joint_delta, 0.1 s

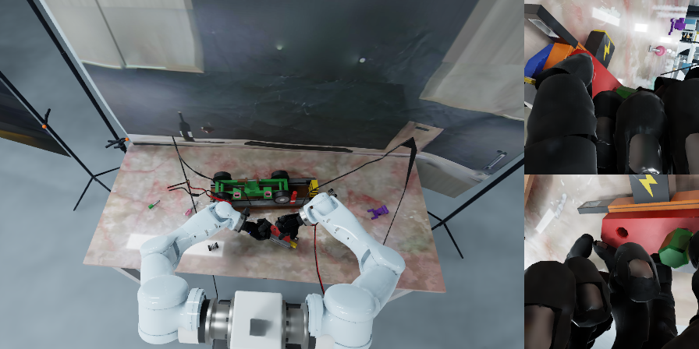R joints -44 -51 22 -74 -132 -40 -64, 376 -102 61, 0 0 -100, 18 -98 0, 16, tips -26 -127 201, -2 -152 185, -6 -127 125, 12 -123 117, 18 -112 91. L joints 47 -63 -17 -63 141 2 62, 404 -26 39, 34 -41 -85, -49 -84 21, 0, tips 14 143 198, 14 135 183, 4 121 123, 13 120 110, 29 119 94. Camera -91 -23 1274, 54 3 -84, 5 -100 0

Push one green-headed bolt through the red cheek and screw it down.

R428527567434580472639484i500499500m500500500 Lt500500500i500500501l500500500
